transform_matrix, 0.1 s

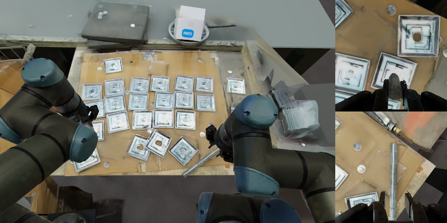R 224 -212 116, 0 0 -100, -87 -50 0, 34. L 372 252 91, 0 1 -100, -35 94 1, 21. Camera 74 1 752, 44 -8 -89, -10 -99 4
right matrix: 0.497 -0.868 0.003 0.224 -0.868 -0.497 -0.005 -0.212 0.006 0.000 -1.000 0.116; gripper: 0.034
left matrix: -0.937 -0.350 -0.001 0.372 -0.350 0.937 0.007 0.252 -0.002 0.007 -1.000 0.091; gripper: 0.021

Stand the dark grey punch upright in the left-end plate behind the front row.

right matrix: 0.497 -0.867 0.002 0.224 -0.867 -0.497 -0.005 -0.212 0.005 0.001 -1.000 0.116
left matrix: -0.937 -0.350 -0.001 0.371 -0.350 0.937 0.007 0.252 -0.001 0.007 -1.000 0.083; gripper: 0.000
